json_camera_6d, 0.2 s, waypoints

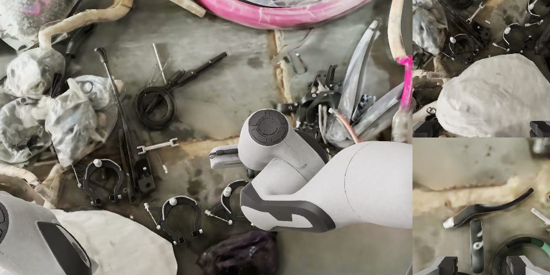R 109 53 1127, 1 25 97, 99 -10 2, 42. L -262 172 847, 0 25 97, 80 58 -15, 77. Camera 1176, 0 -25 -97
{"right": {"position": [0.109, 0.053, 1.127], "rotation": [-0.104, -0.962, 0.252, 0.995, -0.102, 0.018], "gripper": 0.042}, "left": {"position": [-0.262, 0.172, 0.847], "rotation": [0.595, -0.779, 0.197, 0.803, 0.577, -0.148], "gripper": 0.077}}

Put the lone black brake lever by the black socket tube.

{"right": {"position": [0.105, 0.058, 1.162], "rotation": [-0.110, -0.962, 0.250, 0.994, -0.108, 0.023], "gripper": 0.044}, "left": {"position": [-0.262, 0.172, 0.847], "rotation": [0.598, -0.777, 0.199, 0.802, 0.579, -0.149], "gripper": 0.078}}
